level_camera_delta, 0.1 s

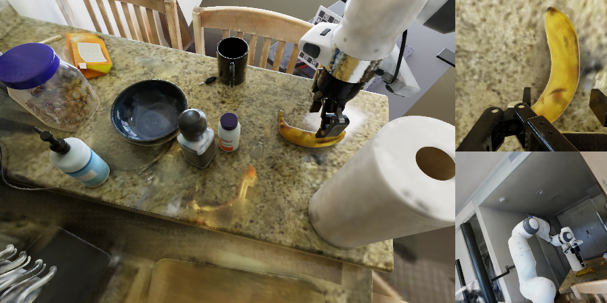R 204 471 313, 1 100 -2, 4 -2 -100, 65. Camera 545, 0 89 45, 100 0 0

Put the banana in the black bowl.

R498500486502503501501
